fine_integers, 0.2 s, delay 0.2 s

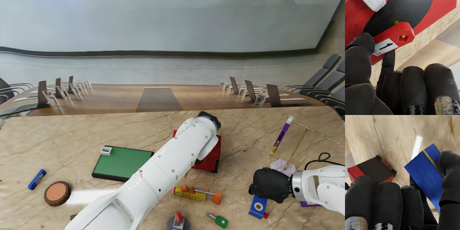R 405 -285 73, 14 -9 -99, -50 -87 0, 37, tips 3 -121 192, 6 -170 191, -3 -130 114, 11 -124 105, 25 -126 96. L 571 -118 130, -3 -10 -100, 98 -20 -1, 22, tips -12 138 201, -13 160 187, -25 138 99, -4 131 97, 12 130 94. Camera 33 23 810, 70 -2 -71, -5 -100 -2
40464,-28483,7314,29820,-7905,2479,3696,261,-12137,19168,631,-17033,19150,-338,-13011,11386,1109,-12363,10504,2486,-12636,9630,57139,-11770,13033,23865,19499,-1256,2176,-1243,13753,20100,-1253,16035,18655,-2471,13823,9877,-380,13061,9739,1173,12957,9366

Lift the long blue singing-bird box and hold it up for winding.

40888,-28488,8553,29838,-7937,2626,0,173,-12222,19160,625,-17051,19158,-338,-13011,11386,1111,-12363,10506,2486,-12636,9630,56967,-11721,12633,23907,19511,-1263,0,-1264,13772,20099,-1283,16095,18686,-2472,13824,9876,-381,13061,9738,1173,12957,9365
